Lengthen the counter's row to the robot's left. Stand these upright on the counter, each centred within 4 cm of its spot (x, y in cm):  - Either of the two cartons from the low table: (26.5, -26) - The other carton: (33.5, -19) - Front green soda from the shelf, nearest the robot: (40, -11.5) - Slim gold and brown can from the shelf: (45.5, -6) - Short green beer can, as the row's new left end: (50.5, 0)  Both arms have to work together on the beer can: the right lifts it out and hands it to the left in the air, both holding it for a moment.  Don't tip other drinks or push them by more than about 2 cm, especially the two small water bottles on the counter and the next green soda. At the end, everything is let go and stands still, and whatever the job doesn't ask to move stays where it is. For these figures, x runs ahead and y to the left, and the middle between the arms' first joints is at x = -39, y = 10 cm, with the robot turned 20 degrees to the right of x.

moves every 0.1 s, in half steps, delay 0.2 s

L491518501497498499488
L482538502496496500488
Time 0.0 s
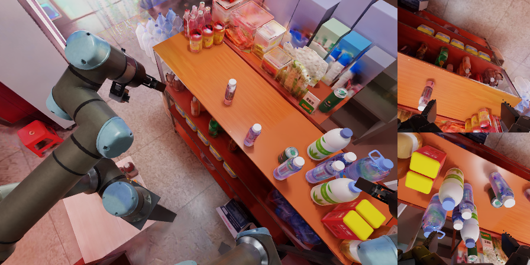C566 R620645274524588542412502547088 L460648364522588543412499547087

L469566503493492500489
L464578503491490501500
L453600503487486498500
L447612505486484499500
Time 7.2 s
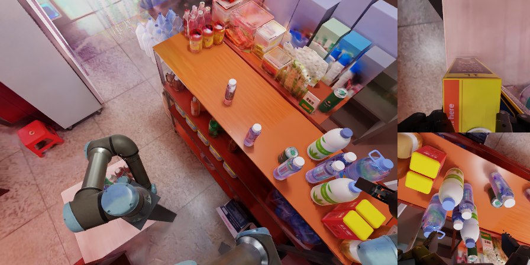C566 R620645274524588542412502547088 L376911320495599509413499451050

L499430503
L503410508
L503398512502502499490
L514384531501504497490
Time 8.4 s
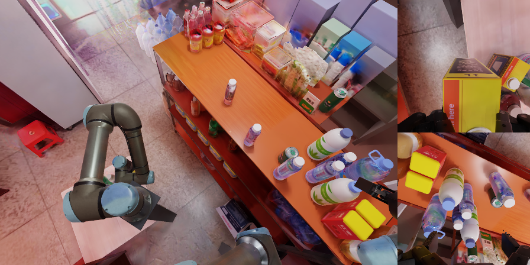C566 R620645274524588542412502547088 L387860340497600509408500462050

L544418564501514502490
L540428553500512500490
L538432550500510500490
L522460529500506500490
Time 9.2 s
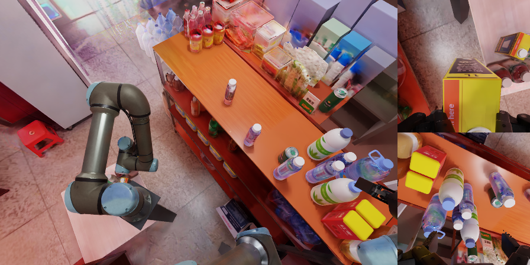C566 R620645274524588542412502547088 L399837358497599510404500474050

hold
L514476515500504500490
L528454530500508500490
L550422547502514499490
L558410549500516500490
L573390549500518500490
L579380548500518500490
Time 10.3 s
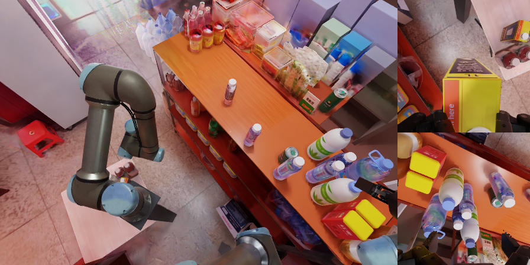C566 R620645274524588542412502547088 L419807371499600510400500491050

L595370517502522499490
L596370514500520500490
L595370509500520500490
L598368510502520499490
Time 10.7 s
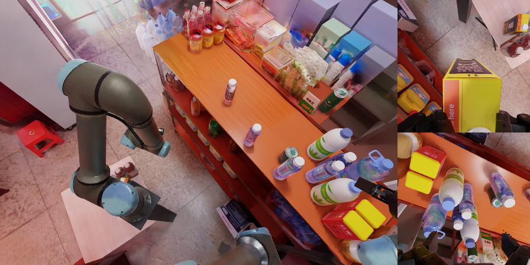C566 R620645274524588542412502547088 L434786374500599510400500504050

L599370507502522499490
L599370505502522499490
L598370503502522499490
L600370502502520499490
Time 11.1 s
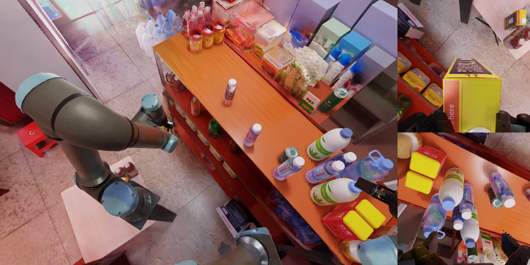C566 R620645274524588542412502547088 L453760375502600510402500518050

L602370501502520499490
L602372498502520499490
L605372499502520499490
L608374499500520500490
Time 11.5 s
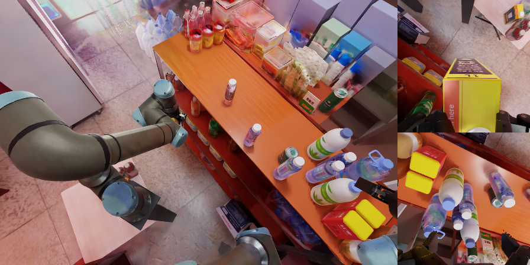C566 R620645274524588542412502547088 L471736374503599510405500531050

L612380499500520500490
L615384500500522500490
L623394504502522499490
L630402509502522499490
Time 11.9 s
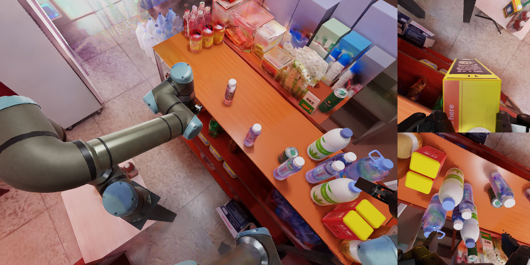C566 R620645274524588542412502547088 L488717374504600509409500542050

L639420515500520500490
L643428518500520500490
L648442524499518498490
L650448525499518498490
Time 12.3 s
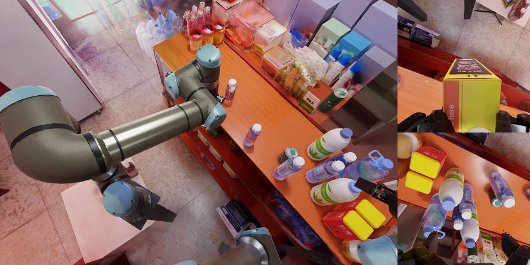C566 R620645274524588542412502547088 L512699375505599509416499554050

L653458530500518500490
L654464532502518499490
L654472532502518499490
L655476534502518499490
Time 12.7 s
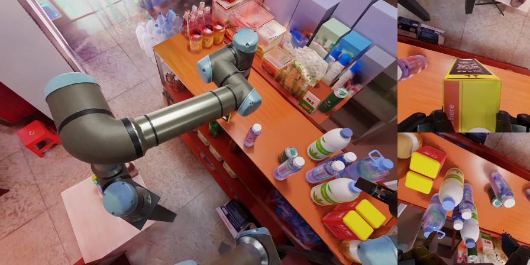C566 R620645274524588542412502547088 L539690380506600508423500563050

L657484523500516500490
L658490513500516500490
L656502498500514500490
L654510490500514500490
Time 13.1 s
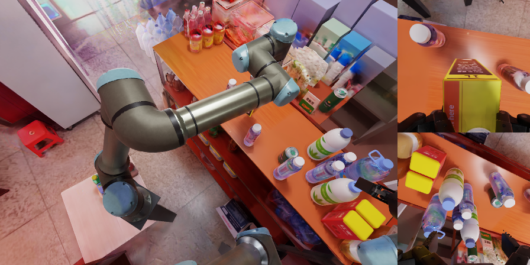C566 R620645274524588542412502547088 L571686386507599508431499572050

L638532483499512498490
L624544484501510497490
L589566488500508500490
L566576492
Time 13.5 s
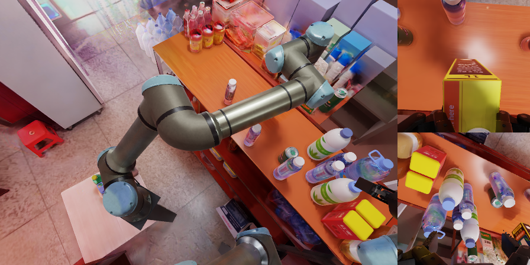C566 R620645274524588542412502547088 L596688385508599507437500577050

L531580497
L520574497
L504562500
L504552500
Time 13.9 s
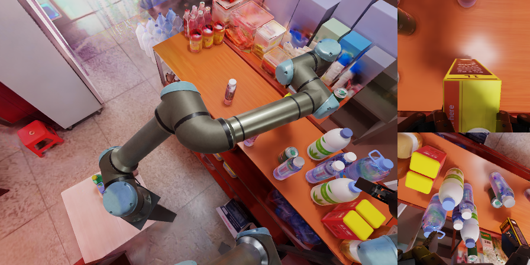C566 R620645274524588542412502547088 L609704383508599507439500579050

L502536499
L502526499
L500512500
hold
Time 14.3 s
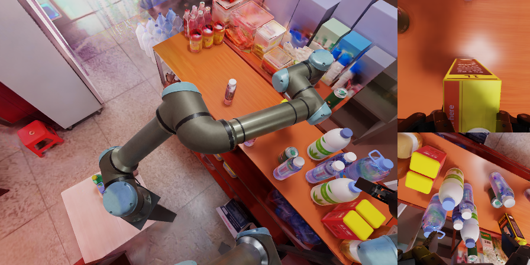C566 R620645274524588542412502547088 L610713383508599507439500579050

hold
hold
L500502500500502500522
L500500500498502501522
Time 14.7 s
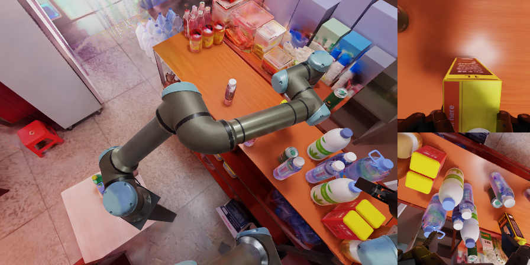C566 R620645274524588542412502547088 L610714383509599507439500579051

L499500498498500501522
L499500498498500501519
L498480501500500500506
L498458501
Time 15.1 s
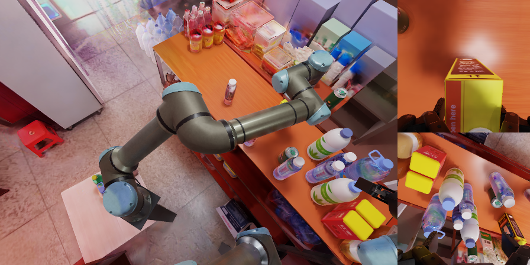C566 R620645274524588542412502547088 L610714383508599506440500580070

L498426501
L499406503
L483388499501498497500
L463382497500498496500
